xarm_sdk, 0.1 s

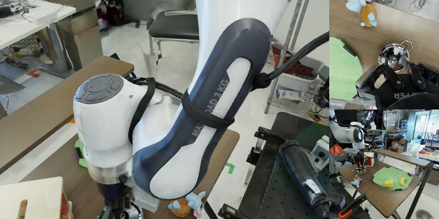R 549 236 52, 0 0 -100, -30 95 0, 45. Camera 300 456 620, 41 -65 -64, -85 -53 0
arm.set_servo_cartesian([549.3, 235.5, 51.8, -179.9, 0.2, -162.3])
arm.set_gripper_position(432)

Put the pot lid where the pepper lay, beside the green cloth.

arm.set_servo_cartesian([551.8, 236.8, 47.6, -179.9, -0.1, -162.4])
arm.set_gripper_position(435)
